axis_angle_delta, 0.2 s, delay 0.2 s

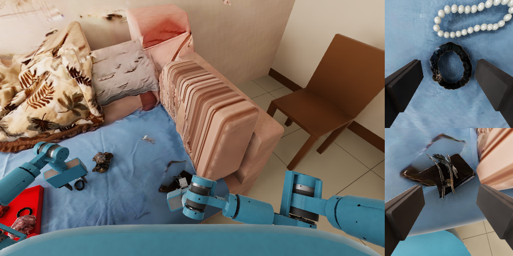R 395 18 111, 58 10 -81, 31 -94 10, 59. L 473 551 -3, 1 1 -100, 56 -83 0, 61. Base. Camera 60 -1 859, 68 -2 -74, -1 -100 1

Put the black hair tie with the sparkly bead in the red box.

right position: 0.0 0.0 0.0; rotation: 0.90 -0.07 -0.44 0.1; gripper: 5.8
left position: 0.0 0.0 -0.3; rotation: -0.13 0.68 0.72 0.4; gripper: 0.0
base: 0.0 0.0 0.0
